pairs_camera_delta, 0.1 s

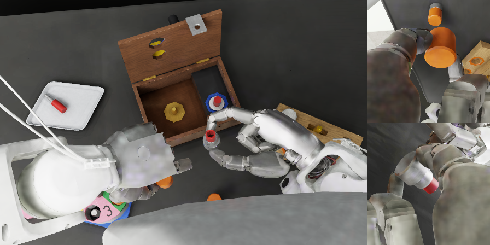R 48 32 688, -94 19 27, 10 94 -32, 26, tips -46 -81 195, -45 -113 195, -22 -77 97, -3 -81 92, 17 -86 82. L -35 92 696, 8 28 96, 75 -65 13, 26, tips -43 84 194, -41 118 194, -17 81 98, 1 83 91, 21 85 83. Camera 899, 0 -27 -96

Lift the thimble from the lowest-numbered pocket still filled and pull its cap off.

R: position x=+0 y=+0 z=+0 rotation rx=+0.0 ry=+0.0 rz=+0.0 grip=-26 index index_x=+0 index_y=+0 index_z=+0 ring ring_x=+0 ring_y=+0 ring_z=+0 | L: position x=+1 y=+19 z=+57 rotation rx=-0.3 ry=-3.2 rz=-2.3 grip=-26 middle middle_x=+0 middle_y=+0 middle_z=+0
